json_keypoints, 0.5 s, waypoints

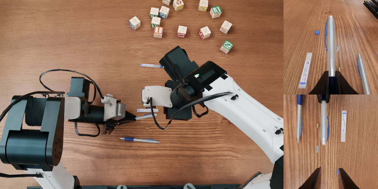R 244 -26 127, -2 27 -96, 100 -1 -2, 22. L 233 77 55, -4 -95 -31, -100 1 8, 10. Camera 30 54 898, 32 -1 -95, -1 -100 0
{"right": {"points": [245.8, -59.0, 242.3, 222.9, -26.1, 127.2, 264.8, -26.5, 126.4]}, "left": {"points": [237.2, 191.4, 92.0, 217.6, 77.6, 56.1, 247.6, 77.2, 53.6]}}

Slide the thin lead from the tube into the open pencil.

{"right": {"points": [231.2, -83.8, 174.6, 210.5, -2.8, 86.0, 252.5, -2.6, 86.3]}, "left": {"points": [218.9, 217.5, 125.0, 203.6, 138.3, 35.1, 230.3, 137.9, 35.0]}}
